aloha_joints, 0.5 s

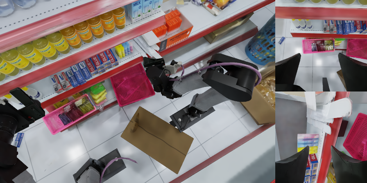R joints 33 88 18 43 54 96, 342 -190 507, 88 -40 -26, -34 -15 -93, 50. L joints 17 58 76 -51 14 10, 276 319 733, 84 1 -54, 1 -100 -1, 87. Camera 14 59 1154, 30 -17 -94, -50 -87 0
[0.304, 1.015, 1.323, -0.892, 0.245, 0.171, 1.00, 0.571, 1.529, 0.309, 0.755, 0.951, 1.678, 0.57]

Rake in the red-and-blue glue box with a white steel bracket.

[0.304, 1.015, 1.323, -0.892, 0.245, 0.171, 1.00, 0.586, 1.880, 0.246, 1.229, 1.069, 1.973, 0.57]
